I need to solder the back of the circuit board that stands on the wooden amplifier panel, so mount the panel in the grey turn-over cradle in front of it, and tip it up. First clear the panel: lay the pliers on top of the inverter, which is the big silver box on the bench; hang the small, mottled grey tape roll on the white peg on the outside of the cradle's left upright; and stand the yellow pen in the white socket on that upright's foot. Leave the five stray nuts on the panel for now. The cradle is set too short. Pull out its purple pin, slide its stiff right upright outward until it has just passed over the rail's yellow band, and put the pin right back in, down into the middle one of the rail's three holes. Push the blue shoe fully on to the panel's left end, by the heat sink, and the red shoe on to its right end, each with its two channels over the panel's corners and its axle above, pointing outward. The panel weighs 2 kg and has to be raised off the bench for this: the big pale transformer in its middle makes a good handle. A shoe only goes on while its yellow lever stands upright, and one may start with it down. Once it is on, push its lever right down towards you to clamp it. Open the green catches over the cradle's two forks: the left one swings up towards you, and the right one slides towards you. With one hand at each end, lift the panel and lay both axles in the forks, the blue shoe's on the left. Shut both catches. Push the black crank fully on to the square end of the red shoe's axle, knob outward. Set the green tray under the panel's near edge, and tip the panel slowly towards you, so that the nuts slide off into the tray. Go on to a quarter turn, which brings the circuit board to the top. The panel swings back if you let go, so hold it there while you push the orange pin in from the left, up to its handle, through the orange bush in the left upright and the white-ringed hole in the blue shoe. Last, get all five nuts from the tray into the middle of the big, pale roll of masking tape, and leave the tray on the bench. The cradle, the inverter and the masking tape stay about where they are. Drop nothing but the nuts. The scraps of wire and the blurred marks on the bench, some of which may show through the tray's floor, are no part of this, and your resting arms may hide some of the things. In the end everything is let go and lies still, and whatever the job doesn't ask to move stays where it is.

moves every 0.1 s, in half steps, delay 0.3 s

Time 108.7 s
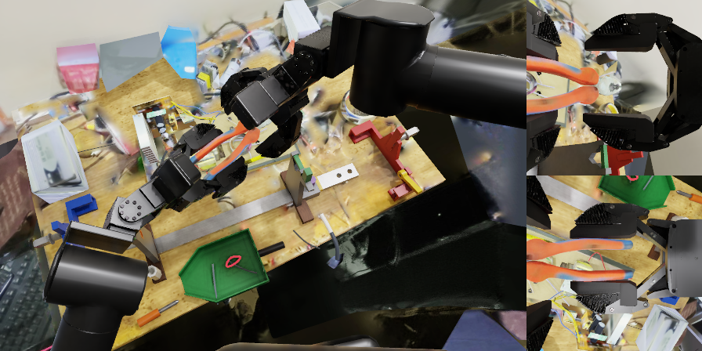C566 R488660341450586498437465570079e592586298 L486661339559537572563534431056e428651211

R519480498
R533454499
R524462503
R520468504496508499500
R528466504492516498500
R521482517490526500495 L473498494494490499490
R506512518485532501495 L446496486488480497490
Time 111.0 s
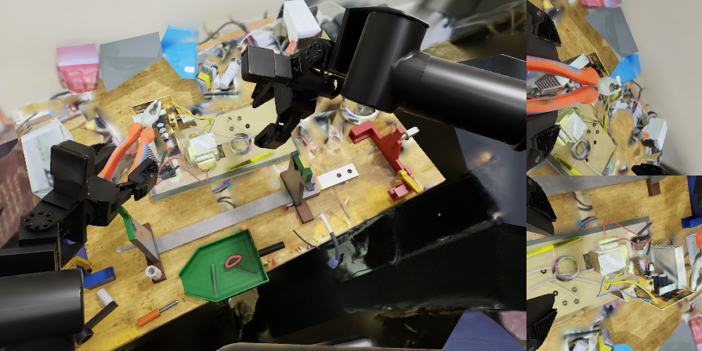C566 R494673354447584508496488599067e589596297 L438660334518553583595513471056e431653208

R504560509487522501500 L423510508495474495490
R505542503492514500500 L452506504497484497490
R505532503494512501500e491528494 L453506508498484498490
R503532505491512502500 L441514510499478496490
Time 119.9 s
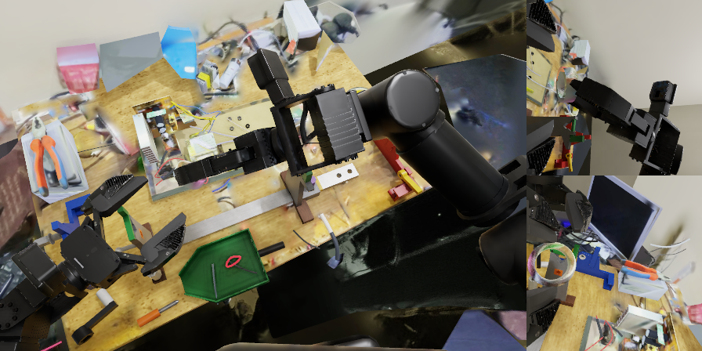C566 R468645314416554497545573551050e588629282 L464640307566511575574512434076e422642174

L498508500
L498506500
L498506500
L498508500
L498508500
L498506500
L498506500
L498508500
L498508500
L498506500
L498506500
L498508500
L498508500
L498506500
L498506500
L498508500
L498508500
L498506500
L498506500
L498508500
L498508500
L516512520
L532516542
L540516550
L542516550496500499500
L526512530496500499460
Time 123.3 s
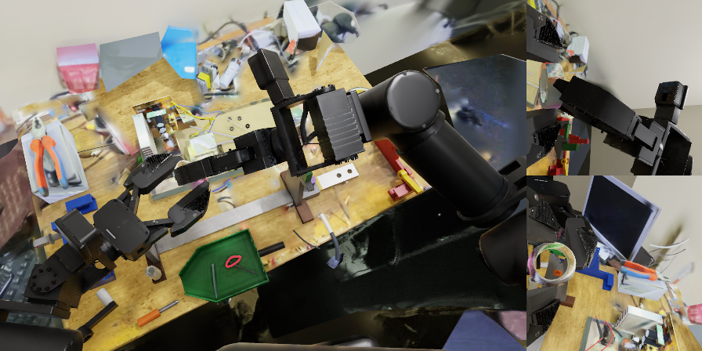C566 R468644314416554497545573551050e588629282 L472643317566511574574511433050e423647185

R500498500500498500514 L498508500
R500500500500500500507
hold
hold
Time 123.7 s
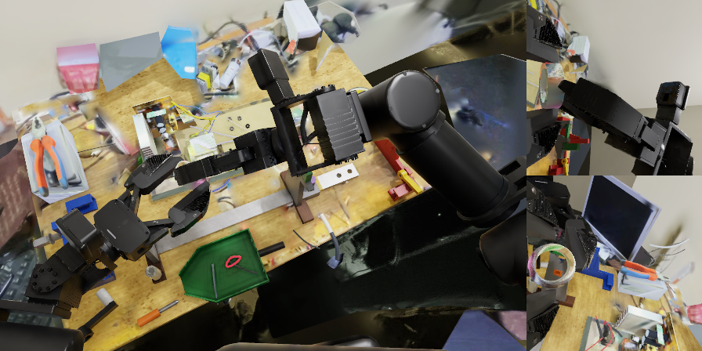C566 R468644314416554497545573551061e588629282 L472644317566512574574510433050e423647185

hold
hold
R526484502
R551468503
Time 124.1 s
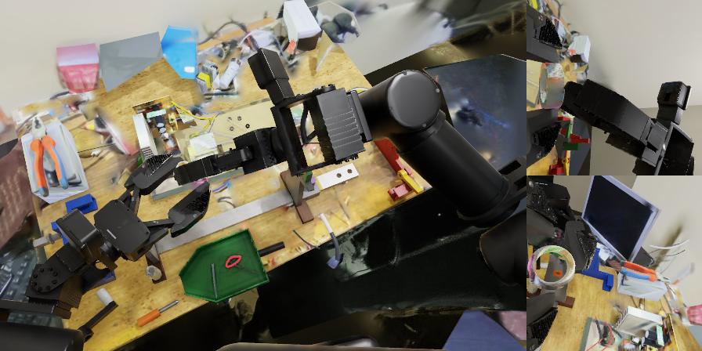C566 R468644314415553497545573551065e589629282 L472644317566512574574510433050e423647185

R538476506
R538480504504498499500
R555478502506496499500
R567472510508496500500
R568480507511494498495 L485502486497500503490
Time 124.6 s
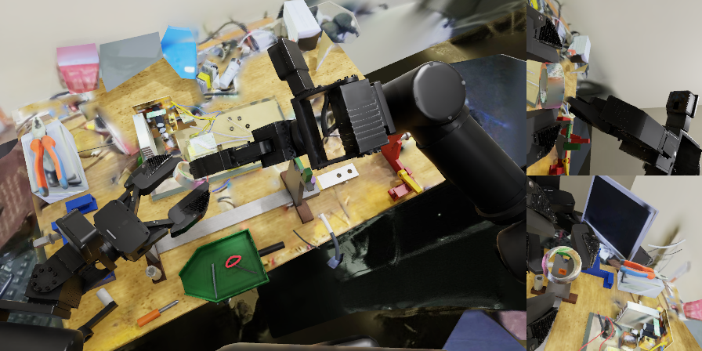C566 R476640314416554497545573551065e594626282 L472644317566512574574510433050e423647185

R569490511517492498495 L469504473494502507490
R569494513517492498500 L462504467494504507490
R569502513517492498493 L453508461494504509490
R568508515519492498494 L446510458494506511490
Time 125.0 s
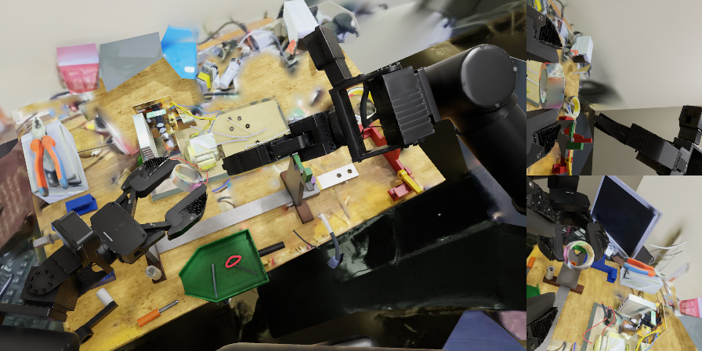C566 R489636315416555498544569558063e603622280 L470644315566514574573510433050e422646183

R569512513519492498500 L442508457492506510490
R541504509513494499500e534482485 L462504475495502505490e494486482
R535512508513494499495e536480483 L462508475494502507490e493488484
R546528512517490496495 L452510467492506510490
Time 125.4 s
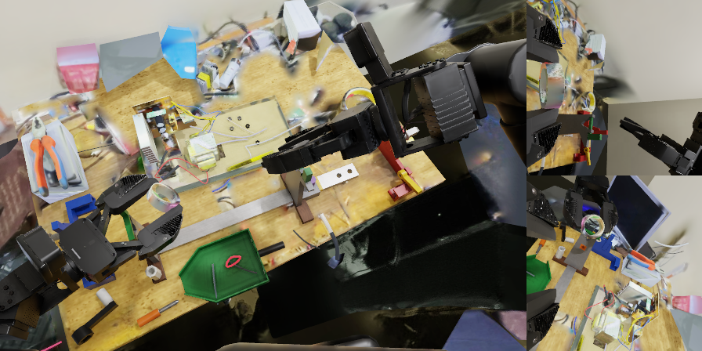C566 R503637318418557500541559569057e610620277 L461646307568522570570511429050e417640177

R555534510519488496500 L436512464491506512490
R534516505513494499500e538480477 L460508479494504507490
R526524504511494498494e542470476 L461512481492504509490
R534544512517490496494 L450518475489508512490
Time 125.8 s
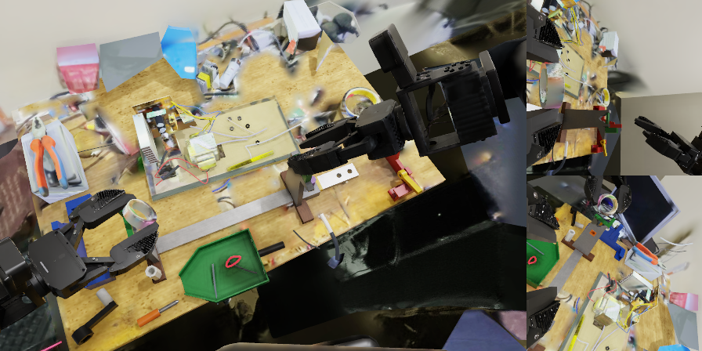C566 R513642322419558502537550578052e616619273 L451648301569530566566511426050e413636174

R541554507518488494500 L434522473489508514490
R523534499509492498500 L458512485494504509490
R520540500509492498495 L460520487492504510490
R527556510517490496495 L450532483489510514490
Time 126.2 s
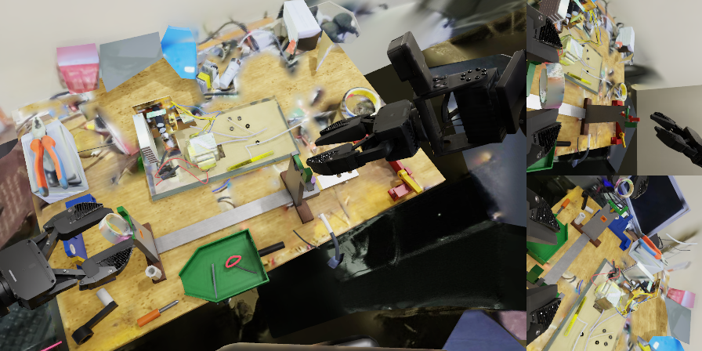C566 R520647325419559505534539586047e623615267 L442652295570539560562511422050e409631172

R533568507518488494500 L438538485486510515490e473480519
R528570504515488495500 L449544491486510515490
R527574508513490495500 L460550497486512517490
R527574506513490495500 L464554496486512517490
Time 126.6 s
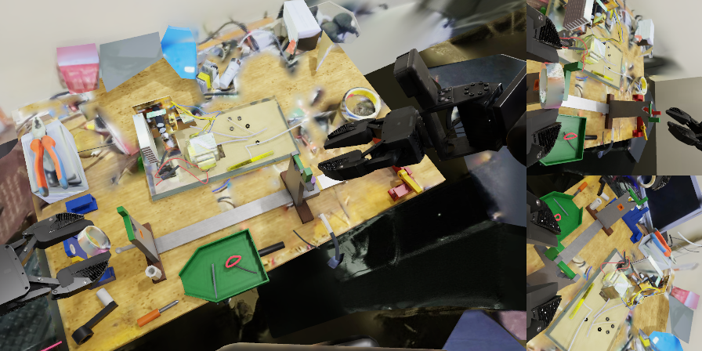C566 R526656327421560507529527592042e628613262 L432657292569549553557509418050e404626174

R527572506513490495500 L475560501486512515490
R527574506513492495500 L489570506485512513490
R525576505513492497500 L494572507484512515490
R515548499506494499500 L497540503492508509490
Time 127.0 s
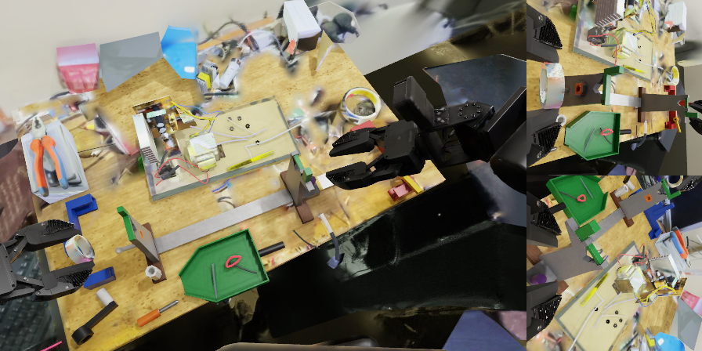C566 R531670330422562508522514597041e630614258 L423668290566562542549507413050e398622180

R513540499505496497500 L507538508494506507490
R515544505509494496500 L510558508492508510490
R516552501507494497500 L515564507490510510490
R511532498 L526546512494506507490
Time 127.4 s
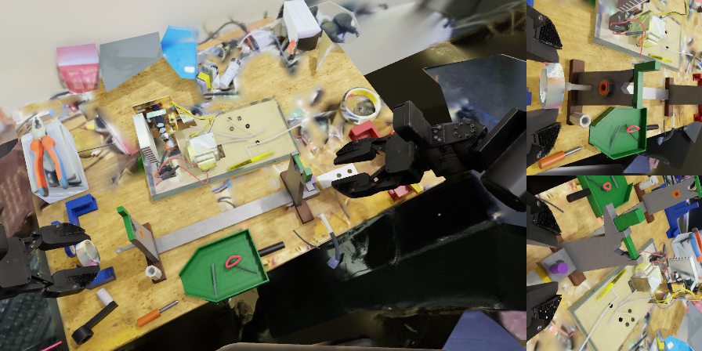C566 R535681331423563510517505598041e629617256 L422680291563571532543503410050e395621187

R505512497 L537530518497504503490
L543516519
Re497508495 L541506519
Re497508495 L528500512
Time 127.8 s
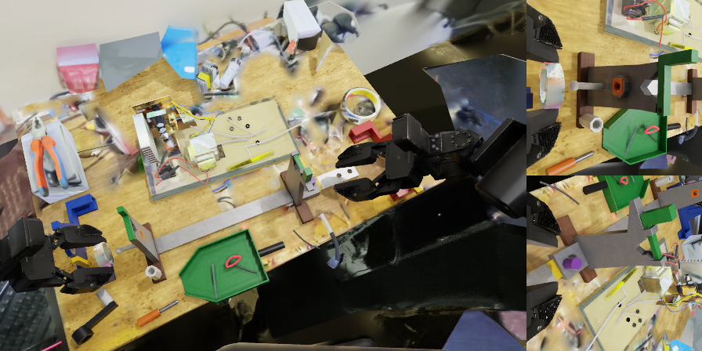C566 R537688332424564510514500599041e628619255 L425691293560576525539500408050e396624193

L522500511
L520502511
L523502509
L519502508
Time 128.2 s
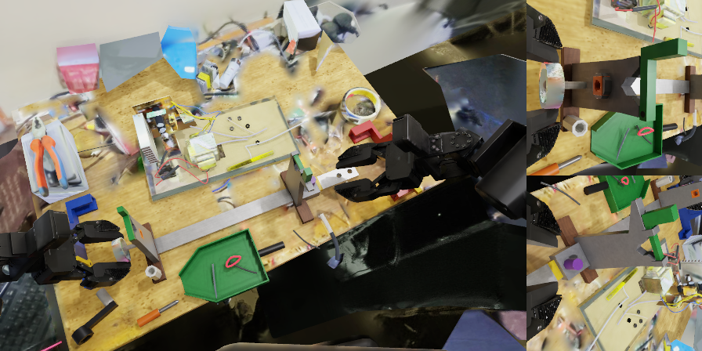C566 R538688332424564510514500599041e628620255 L432693295560576524538500407050e398627196

L513500507
L507502506
L505508505
L503512503
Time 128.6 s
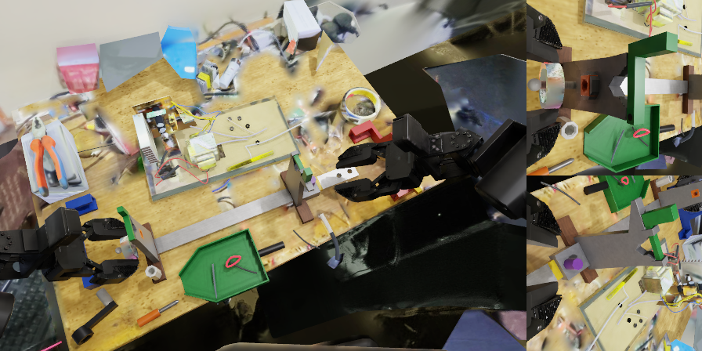C566 R538688332424564510514500599041e628620255 L435693297560576524538500407050e399628197

L503510503
L503508503
L503504503
L502504500
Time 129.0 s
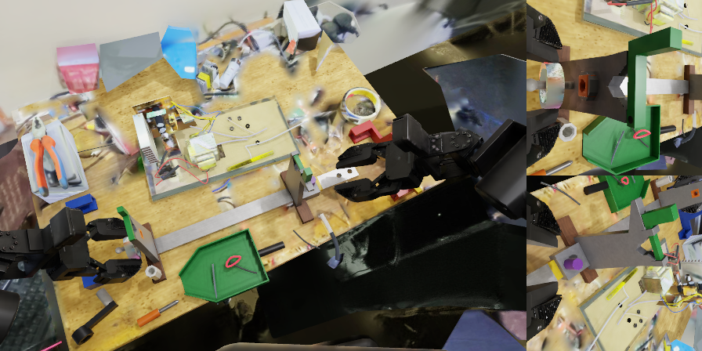C566 R538688332424564510514501599041e628620255 L436695297560576524538500407050e399629198

L500504500
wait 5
L500504498500500500518
L500504498500500500518
L500504498500500502516
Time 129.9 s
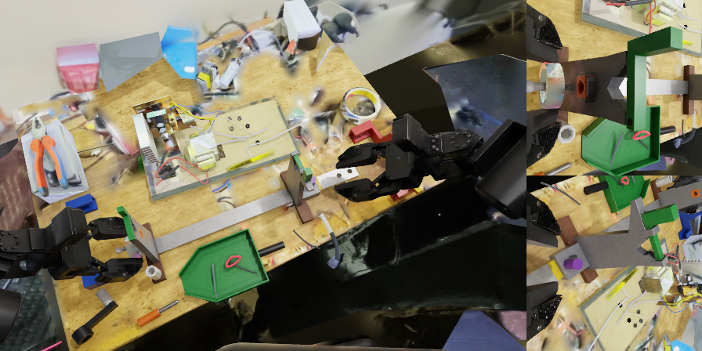C566 R538688332424564510514501599041e628620255 L436695298560576525538500407050e399630198

L502500500500500500508
hold
hold
L502496502
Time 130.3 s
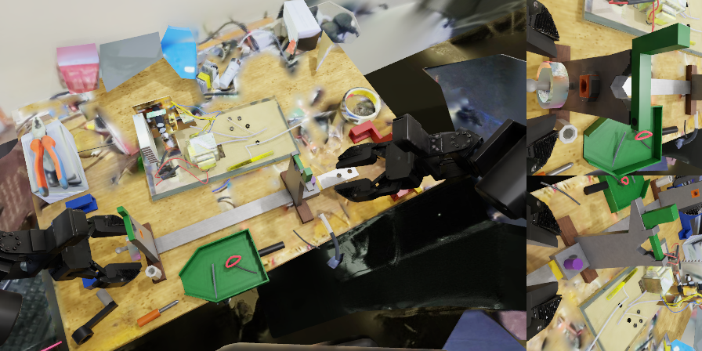C566 R538688332424564510514501599041e628620255 L436696297560577524538500407066e399630198

L502496502
L483472494
L463446484
L467416483507494508500
L488398481514488511500
L516390481519486514494
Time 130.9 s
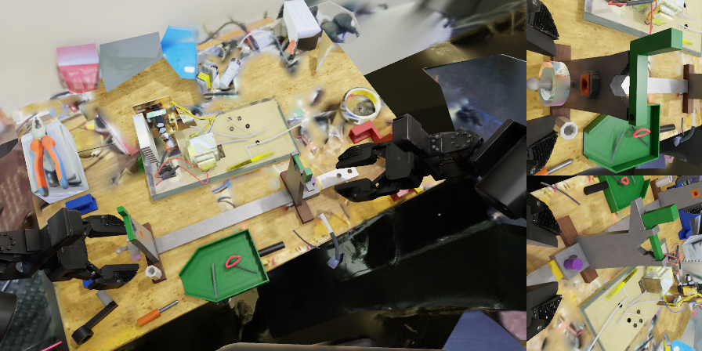C566 R538688332424564510514501599041e628620255 L434693296560576524538499407067e398628196

L529394482519484518494
L548400488520482519489
L556404496524480520492e514516483
L561432509521484517487e506520522
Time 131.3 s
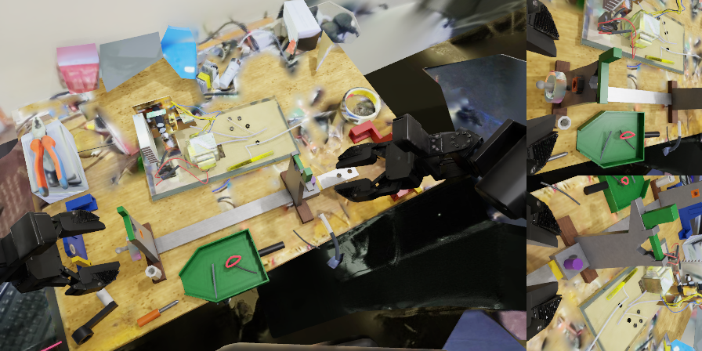C566 R538688332424564510514501599041e628620255 L433673293550578538546512412065e394619187

L566456525519486514490
L564470524515488514493
L565490528510494510490
L563508540507498508492
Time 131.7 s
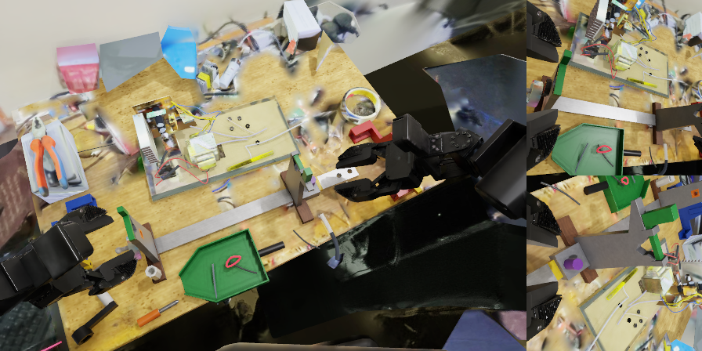C566 R538688332424564510514501599041e628620255 L443657294533577555556531423053e396621186

L562518544505498507494
L541510529
L539516529500502500493
L536530541498498502493
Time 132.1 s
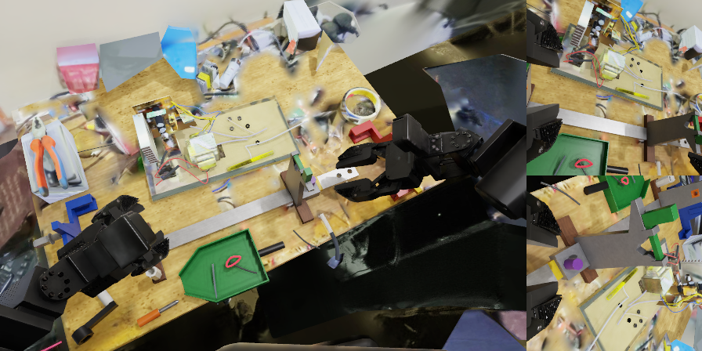C566 R538688332424564510514501599041e628620255 L454657301523575562558540429043e397626204

L544538544498500502495
L531522527
L526526530496502499494
L530534541494502499494
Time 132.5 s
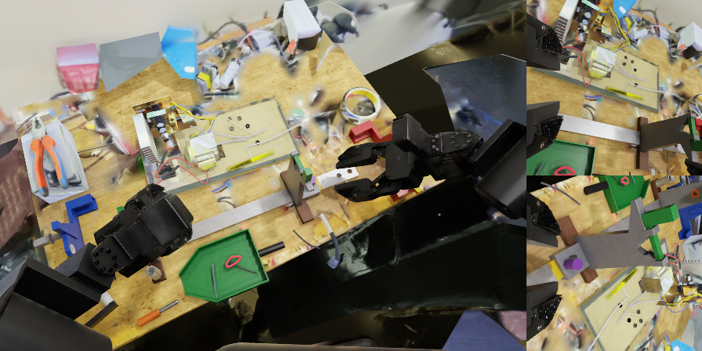C566 R538688332424564510514501599041e628620255 L462662308522576562558541430036e402631216

L537540547492504498495
L524524532e511494535
L521526533494504499500
L527534545490506498500
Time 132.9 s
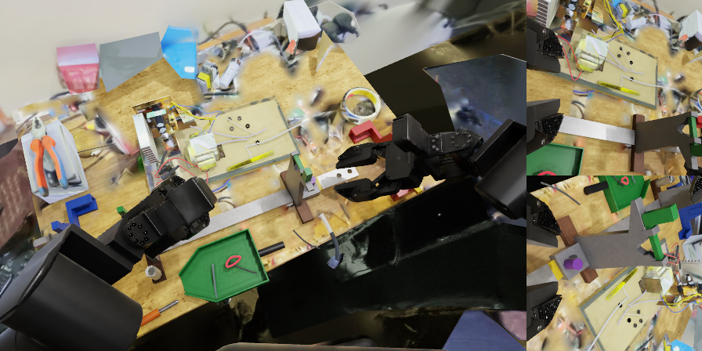C566 R538688332424564510514501599041e628620255 L468669315523578558558537427031e407633225

L532540550489508496500
L521524533495506497500
L517522536491506496500
L527530547485510495500
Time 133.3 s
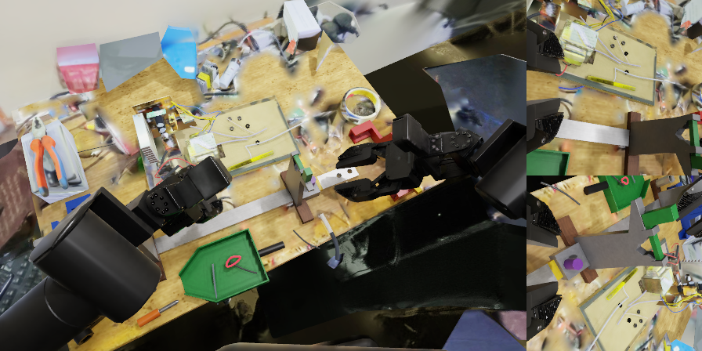C566 R538688332424564510514501599041e628620255 L474676323527581553556532423030e410631233

L524532558485512495500
L514518538491508496500
L509512535489508496500
L517512534485510493500
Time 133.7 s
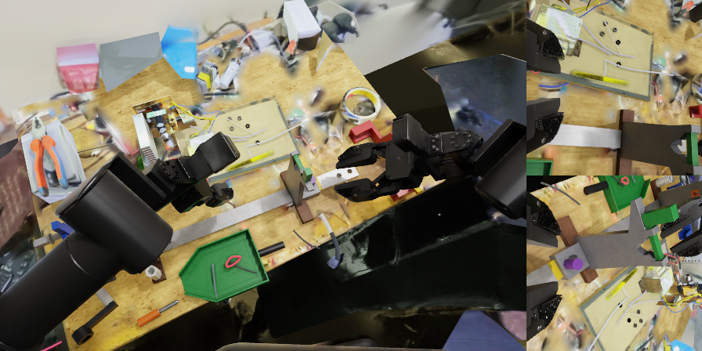C566 R538688332424564510514501599041e628620255 L479683332533584543552522417029e413629241

L512510539489508496500
L510508531491508496500
L506504522493506496500
L502502519495504497500
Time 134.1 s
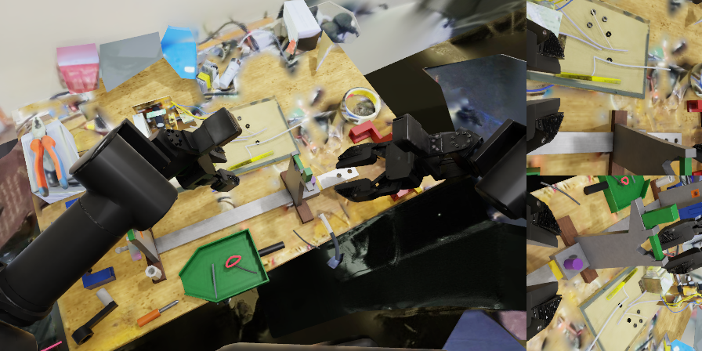C566 R538688332424564510514501599041e628620255 L482686339539586533547512413029e417625249

L504502517495504497500
L505502515494504499500
L505500513496504499500
L503498513497504497500
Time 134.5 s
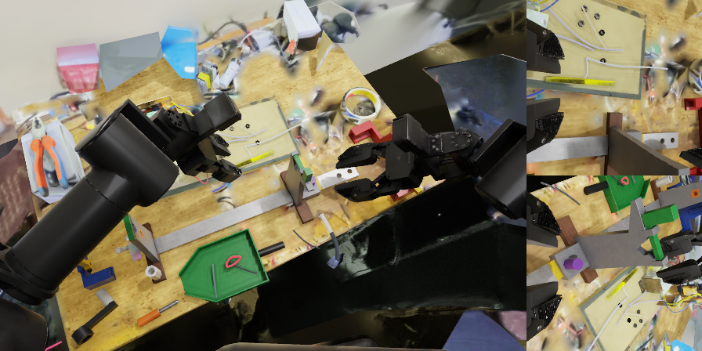C566 R538688332424564510514501599041e628620255 L483687343543586526543506410029e421622255

L501500513497504497500
L503500513496504499500
L504500509
L501498506
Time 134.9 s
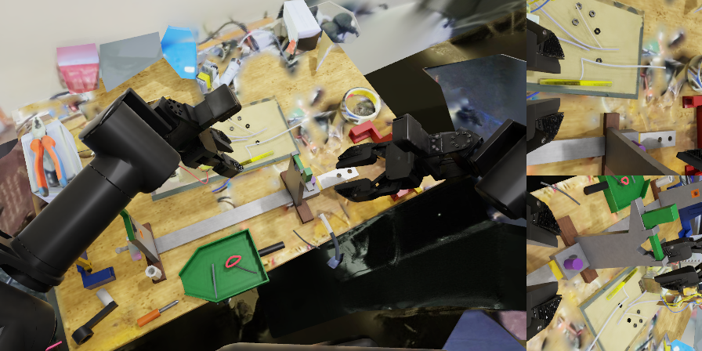C566 R538688332424564510514501599041e628620255 L484688345545586522541502409029e423620258

hold
hold
hold
L511518506
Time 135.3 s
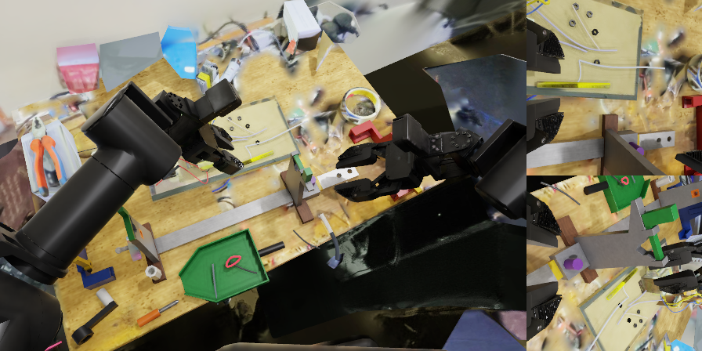C566 R538688332424564510514501599041e628620255 L485688347546587520540500408029e426619260

L520536511
L529550508
L528554510
L528552510
L527550510500500498500
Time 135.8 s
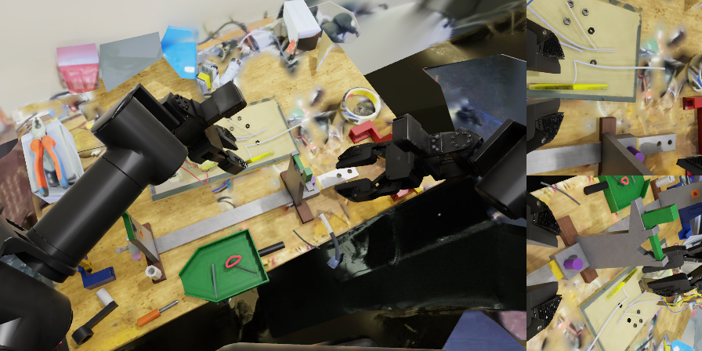C566 R538688332424564510514501599041e628620255 L487692348546587520540501408029e429620261

L516530503500500498470
L502512498498500500470
L500500502500500500480
L500500502500500500492
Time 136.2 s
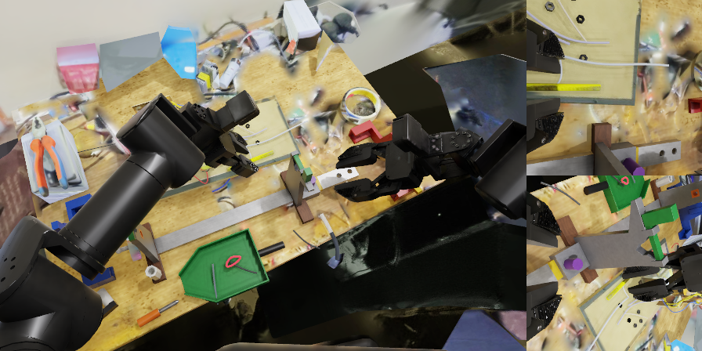C566 R538688332424564510514501599041e628620255 L493702351547586520539500408025e436623262

L500500500500500500491
L500500500500500500491
L500468500
L500436500
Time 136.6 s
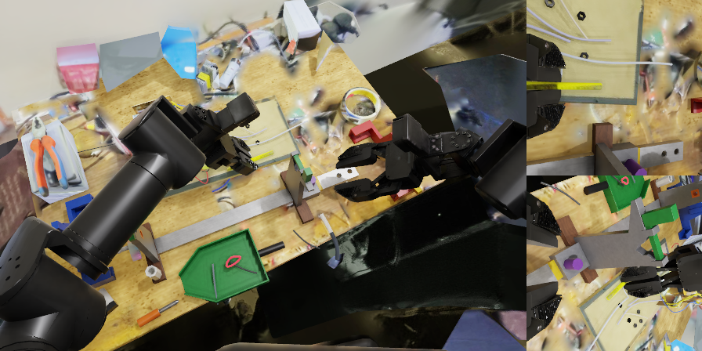C566 R538688332424564510514501599041e628620255 L493703351547586520539500408009e437623262

L495426493510506508491
L488438481519512518491
L481466467522514523491
L479482465523516525491
L477492456521516527491
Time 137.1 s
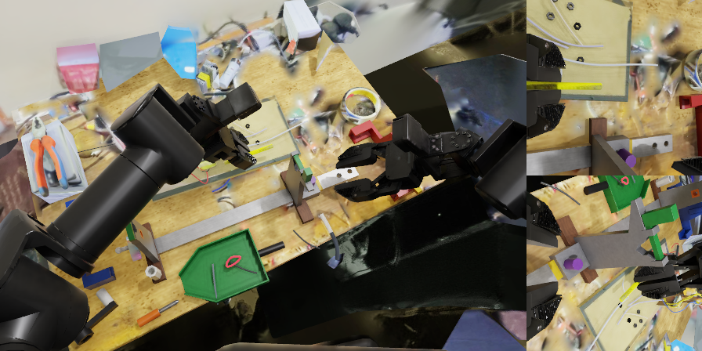C566 R538688332424564510514501599041e628620255 L492692349543587522537505407009e431620262

L478492450519516527491
L476486450518518529491
L474486449518518529491
L473484447518516529491
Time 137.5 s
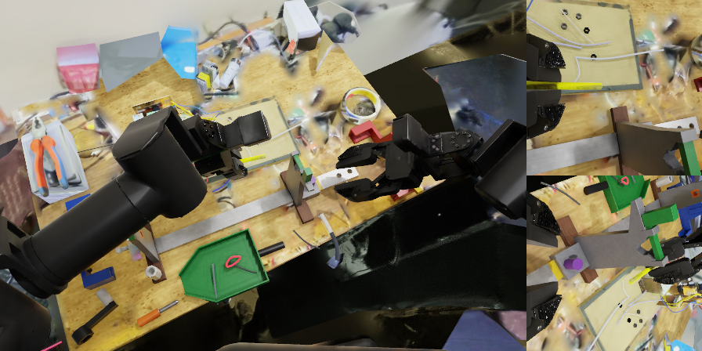C566 R538688332424564510514501599041e628620255 L487688342529590532524526406009e422619257

L471486443516516530491
L471484443514518532491
L470484442514518532491
L468484442513516534491
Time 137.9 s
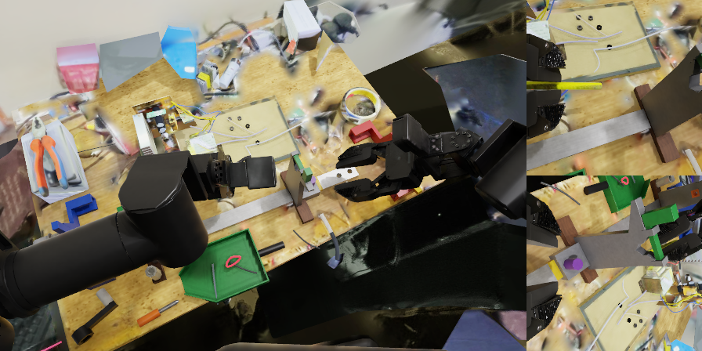C566 R538688332424564510514501599041e628620255 L481685331515590542506541409009e414615254

L468486438511516533491
L470484440509516533491
L468484440509516535491
L468484442506516536491
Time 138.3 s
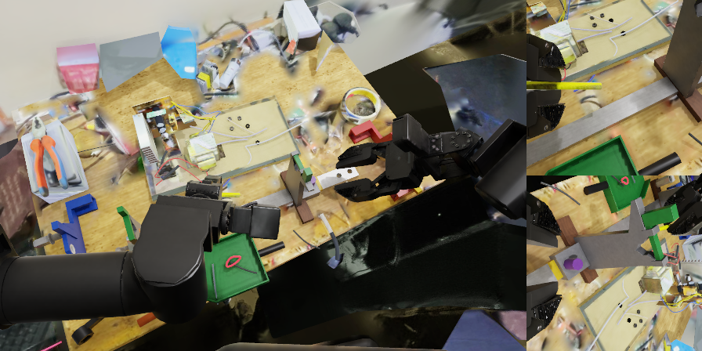C566 R538688332424564510514501599041e628620255 L475682320499587549486549414009e412608256

L459490432508516541491e508538490
L454490420508518547491e509528496
L446490410508524549491e445624365
L459494426508516541491
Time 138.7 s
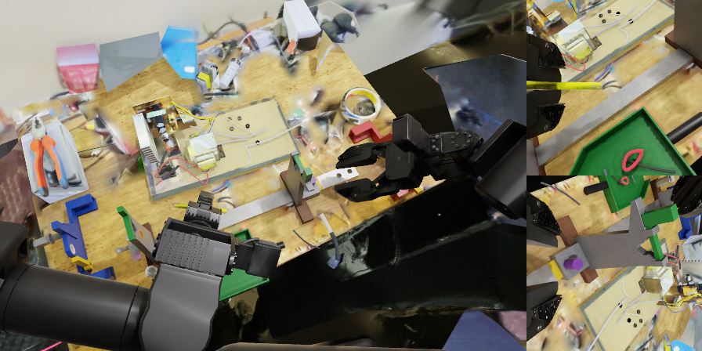C566 R538688332424564510514501599041e628620255 L469678312488583554469548418009e412605257

L434496426506506546491e471700246
L434494435506502548491e499672250
L418494433503500554491e512626273
L401500429500500557491e510574312
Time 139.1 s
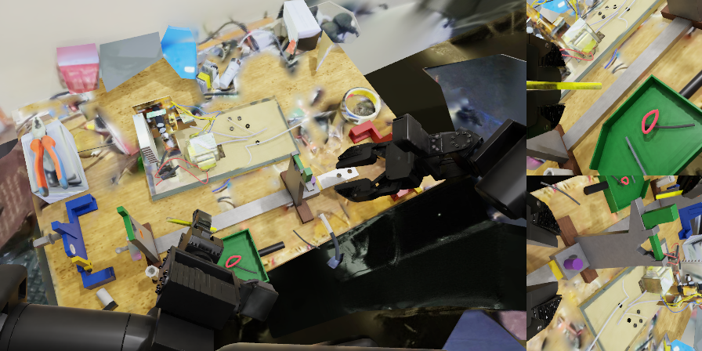C566 R538688332424564510514501599041e628620255 L467676302480577560450544426009e409618244

L416506435495502550491e507534364
L450506455494502536491
L478500479498502520491
L481502484498504518491
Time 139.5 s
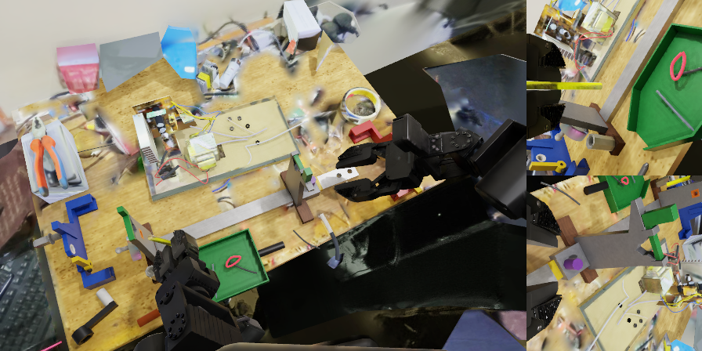C566 R538688332424564510514501599041e628620255 L456674292459565564434528430009e409639212

L480500488498504518491
L480502488498502518491e506504471
L484502490499502514491e509506469
L491504492498502508491
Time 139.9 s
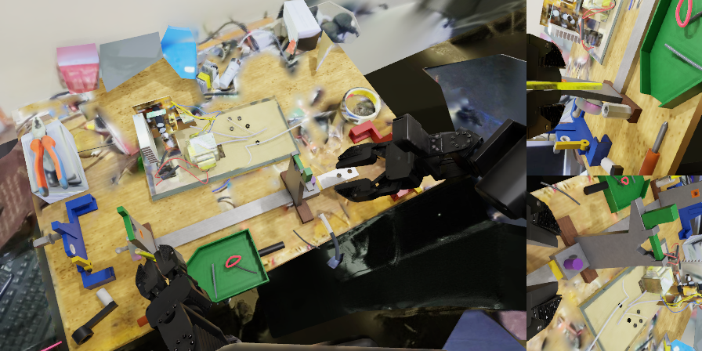C566 R538688332424564510514501599041e628620255 L450675287450558564429514431009e409640202

L493500494498500508491
L491500496500500510491
L489502496500502510491e515508468
L489502496498502510491e519510459
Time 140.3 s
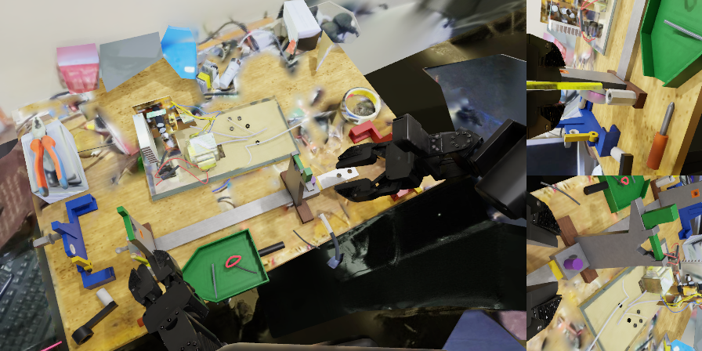C566 R538688332424564510514501599041e628620255 L447675285445554564427507432009e410641198

L491502492497500505491
L497500497
hold
hold
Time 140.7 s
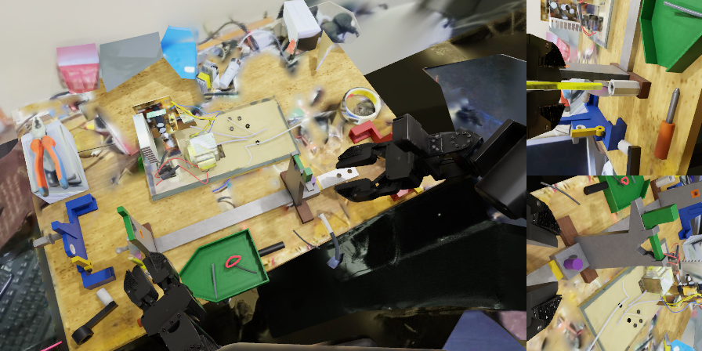C566 R538688332424564510514501599041e628620255 L445675285442551564426501433009e412642194

hold
L500504502
L500508502
L498512502e520510476
L500512502e525512469
L498514498
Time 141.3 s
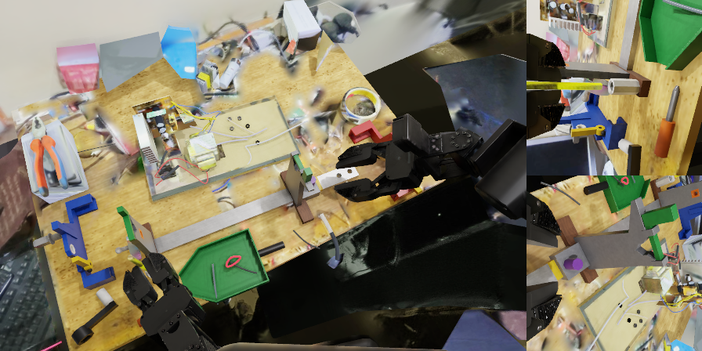C566 R538688332424564510514501599041e628620255 L444676285442550564426500433009e413642192

L498512500
L500512500
L500514500e525510471
L500510498e530512466
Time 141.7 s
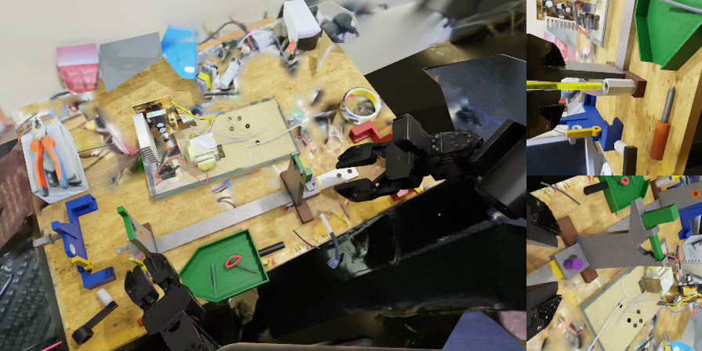C566 R538688332424564510514501599041e628620255 L444678285442550564426500433009e416643188

L497512493
L499516496
L500512500
L500508500e524506476
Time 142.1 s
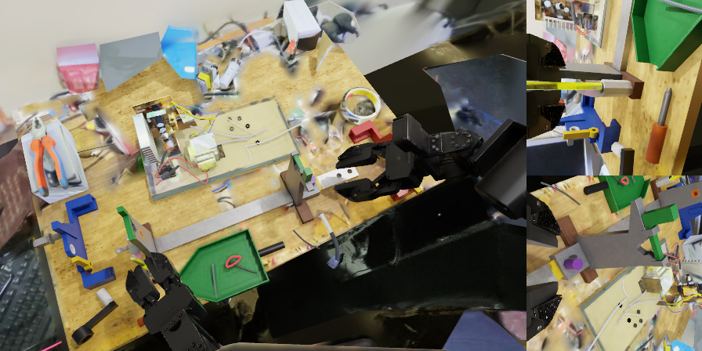C566 R538688332424564510514500599041e628620255 L444680285442550564426501433009e419645185

L502508500e529508471
L498512498
L498514498
L498508498
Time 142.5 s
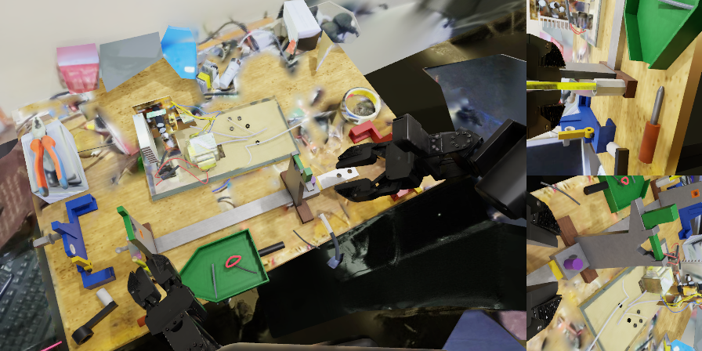C566 R538688332424564510514500599041e628620255 L444682285442550564426500433009e422645182

L500508500e518504483
L502510500e523506480
L500514498
L498510498
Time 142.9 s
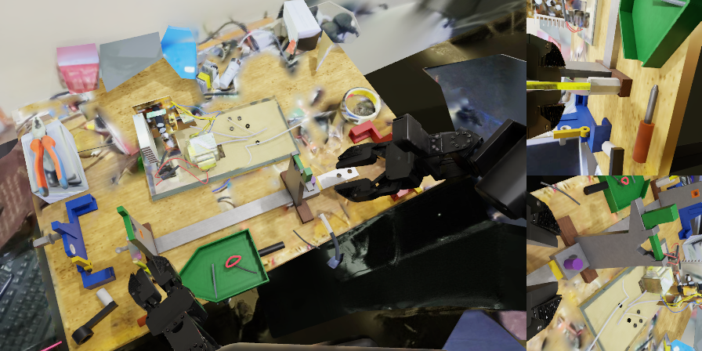C566 R538688332424564510514500599041e628620255 L444684285442550564426500433009e424646180

L498510500
L500510500
L500512500e517504487
L502508500e517504487
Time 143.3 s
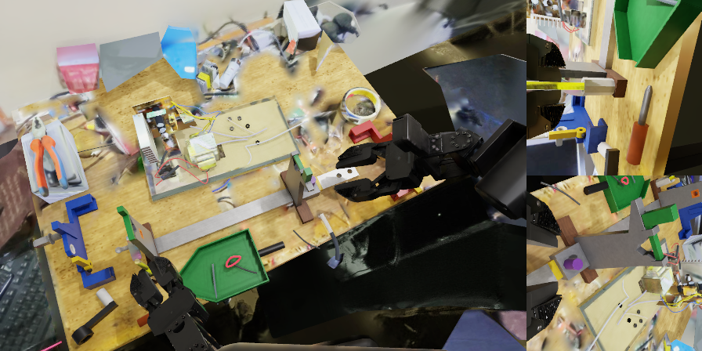C566 R538688332424564510514500599041e628620255 L444686285442551564426500433009e427647178

L500506498
hold
hold
hold
